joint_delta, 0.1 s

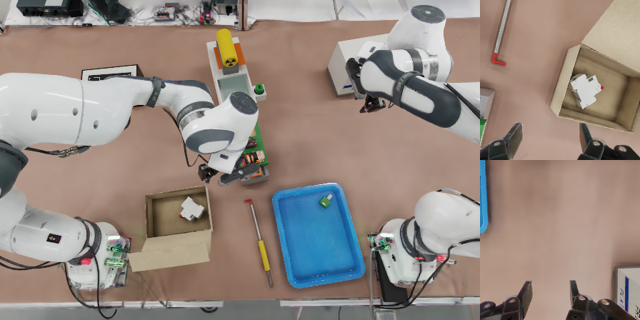R joints -24 -24 43 -142 20 123 -94, 408 -369 252, 0 0 -100, 98 18 0, 44. L joints -14 13 -52 -124 7 114 81, 188 104 179, -20 26 -95, -44 84 32, 65. Camera -86 18 1053, 35 1 -94, -1 -100 -1

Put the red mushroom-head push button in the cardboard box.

R500500500500500500500499 L404616577653562437225499
